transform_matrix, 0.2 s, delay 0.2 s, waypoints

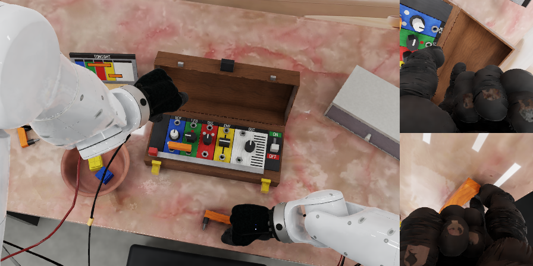R 223 -95 15, -27 3 -96, -14 -99 1, 9, tips 20 -134 193, 12 -158 193, 8 -122 129, 21 -120 123, 31 -118 111. L 447 110 190, 2 -7 -100, 92 -39 5, 26, tips -7 123 188, -8 165 191, -1 122 126, 9 123 120, 18 125 101. Camera 85 -24 957, 38 6 -93, 15 -99 0
right matrix: 0.951 -0.143 -0.274 0.223 -0.139 -0.990 0.033 -0.095 -0.276 0.006 -0.961 0.015; gripper: 0.009; thumb: 0.020 -0.134 0.193; index: 0.012 -0.158 0.193; middle: 0.008 -0.122 0.129; ring: 0.021 -0.120 0.123; little: 0.031 -0.118 0.111
left matrix: 0.389 0.921 0.024 0.447 0.919 -0.387 -0.072 0.110 -0.057 0.051 -0.997 0.190; gripper: 0.026; thumb: -0.007 0.123 0.188; index: -0.008 0.165 0.191; middle: -0.001 0.122 0.126; ring: 0.009 0.123 0.120; little: 0.018 0.125 0.101

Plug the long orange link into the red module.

right matrix: 0.987 -0.152 0.044 0.287 -0.147 -0.985 -0.090 -0.073 0.057 0.083 -0.995 0.081; gripper: 0.000
left matrix: 0.255 0.829 -0.499 0.476 0.939 -0.335 -0.076 0.029 -0.230 -0.449 -0.864 0.216; gripper: 0.028; thumb: -0.006 0.124 0.188; index: -0.008 0.164 0.190; little: 0.018 0.125 0.100
